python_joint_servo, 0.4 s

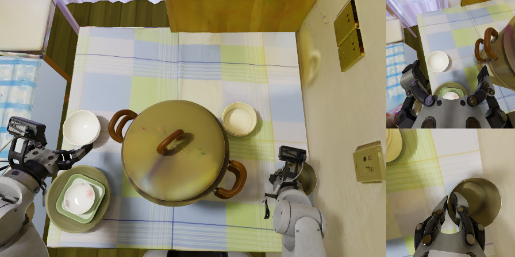R joints -96 -86 87 -112 -92 18 63, 384 -270 37, 54 -16 -82, -22 -97 4, 9. L joints 84 -85 -117 -118 61 -34 -69, 455 337 227, 79 -23 -57, -27 -96 1, 121. Camera 303 -4 853, 27 3 -96, 0 -100 -3
right.servo_j([-1.675, -1.495, 1.518, -1.949, -1.605, 0.306, 1.093])
right.gripper.move(0.009)
left.servo_j([1.459, -1.490, -2.037, -2.060, 1.066, -0.591, -1.212])
left.gripper.move(0.121)

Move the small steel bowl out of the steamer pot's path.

right.servo_j([-1.667, -1.502, 1.518, -1.941, -1.606, 0.313, 1.103])
right.gripper.move(0.042)
